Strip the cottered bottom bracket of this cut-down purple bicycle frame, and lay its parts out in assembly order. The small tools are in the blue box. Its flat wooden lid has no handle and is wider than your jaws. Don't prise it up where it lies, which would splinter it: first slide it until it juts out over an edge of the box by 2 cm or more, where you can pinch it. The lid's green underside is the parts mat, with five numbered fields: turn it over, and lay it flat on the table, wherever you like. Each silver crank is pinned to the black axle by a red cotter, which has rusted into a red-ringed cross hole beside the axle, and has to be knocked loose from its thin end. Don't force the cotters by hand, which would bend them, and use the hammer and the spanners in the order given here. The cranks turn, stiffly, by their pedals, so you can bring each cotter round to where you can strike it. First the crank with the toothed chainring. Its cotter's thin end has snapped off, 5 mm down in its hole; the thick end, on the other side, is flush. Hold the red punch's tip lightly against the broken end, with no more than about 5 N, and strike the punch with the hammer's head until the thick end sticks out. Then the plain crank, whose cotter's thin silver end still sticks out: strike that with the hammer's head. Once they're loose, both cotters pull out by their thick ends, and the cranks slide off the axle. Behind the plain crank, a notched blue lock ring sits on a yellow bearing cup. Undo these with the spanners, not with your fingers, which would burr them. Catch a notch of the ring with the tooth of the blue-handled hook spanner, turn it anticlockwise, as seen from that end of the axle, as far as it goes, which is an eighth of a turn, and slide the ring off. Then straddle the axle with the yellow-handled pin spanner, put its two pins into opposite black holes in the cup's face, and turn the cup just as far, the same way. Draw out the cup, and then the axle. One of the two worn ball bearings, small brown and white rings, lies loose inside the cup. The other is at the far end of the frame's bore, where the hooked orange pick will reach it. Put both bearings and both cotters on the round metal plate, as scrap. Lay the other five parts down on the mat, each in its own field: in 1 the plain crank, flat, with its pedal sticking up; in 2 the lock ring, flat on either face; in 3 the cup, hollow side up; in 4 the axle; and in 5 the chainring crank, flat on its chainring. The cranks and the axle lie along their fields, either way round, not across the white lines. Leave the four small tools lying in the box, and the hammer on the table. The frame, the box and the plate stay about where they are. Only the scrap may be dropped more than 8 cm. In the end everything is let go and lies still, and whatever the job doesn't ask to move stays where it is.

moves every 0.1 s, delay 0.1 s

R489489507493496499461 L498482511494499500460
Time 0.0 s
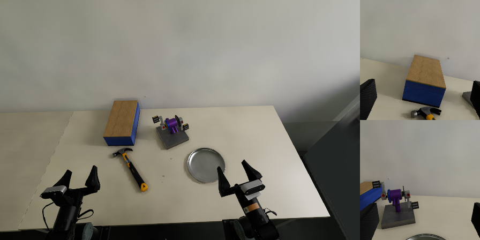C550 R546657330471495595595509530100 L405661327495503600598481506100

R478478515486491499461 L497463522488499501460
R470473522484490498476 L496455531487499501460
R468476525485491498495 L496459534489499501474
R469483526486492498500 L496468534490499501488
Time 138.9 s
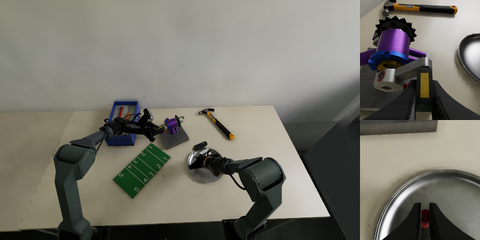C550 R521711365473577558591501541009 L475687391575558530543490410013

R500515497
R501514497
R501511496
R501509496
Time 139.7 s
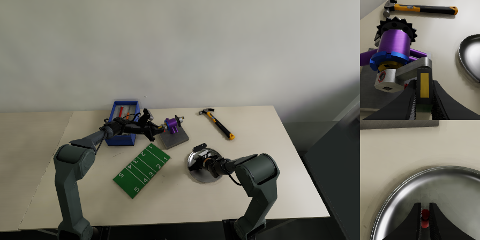C550 R521715365472577558591501542009 L475687392576558530544490411013

R501505497
R501503498
hold
hold
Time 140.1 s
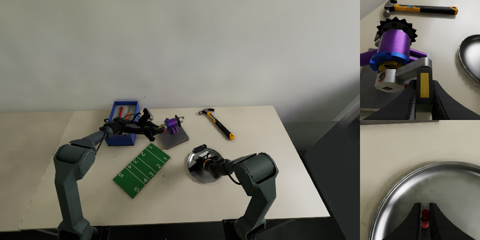C550 R521716364472577557591502542008 L475687392576558531544490411013

hold
hold
R500500500500500500519 L500500500500500501536
R500500500500500500519 L500500500500500501536
R500500500500500500513 L501501498500501501527
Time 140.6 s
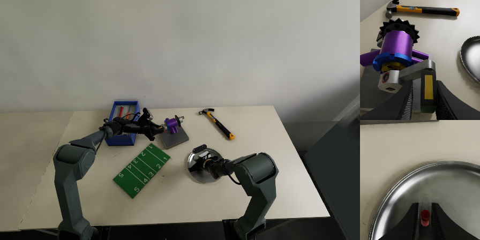C550 R521716364472577557591502542019 L474686393575558533546491412031

L506507492499504501507
L508508489498505501500
L507507490498505501500
L506507491498504500500
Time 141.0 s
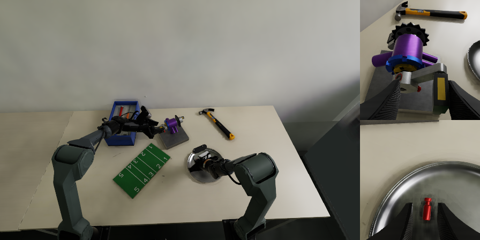C550 R521716364472577557591502542026 L473685395574557536549492413048

L505507492499504501500
L504506494499503501500
L502506496
L501506497
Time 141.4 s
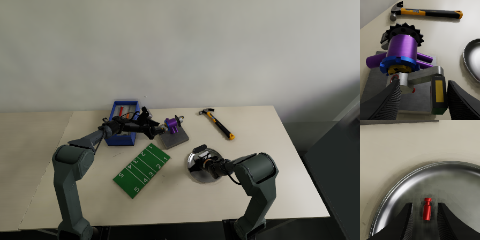C550 R521716364472577557591502542026 L474685393575557533546491412048

L500504498
L500502499
hold
hold
